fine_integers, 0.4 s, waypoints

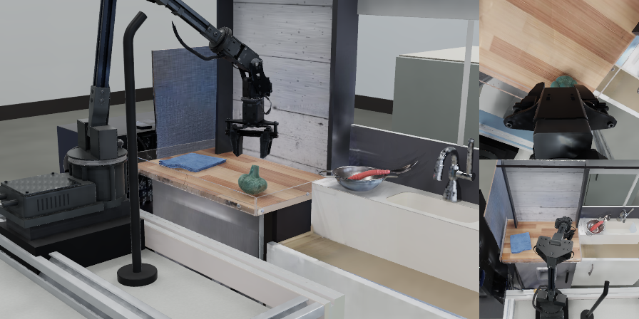R 288 -59 81, 0 -1 -100, 49 -87 1, 41. Camera -541 -949 387, 65 72 -26, 74 -67 0
28828,-5864,8065,30295,8012,-21,4051

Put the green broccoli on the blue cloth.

28705,-7353,7891,30235,7789,275,3970
